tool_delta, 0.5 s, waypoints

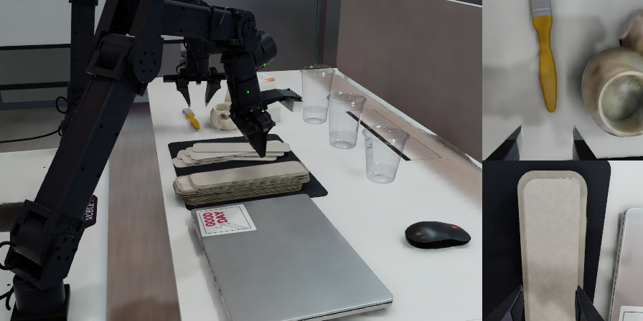R 32 382 935, 23 97 8, 30 1 -95, 41. L -112 397 1279, -7 94 32, 98 0 19, 39. Camera 475, 0 40 92, 100 0 0

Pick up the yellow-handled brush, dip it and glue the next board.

R500502501499500500499 L516495508504500492499
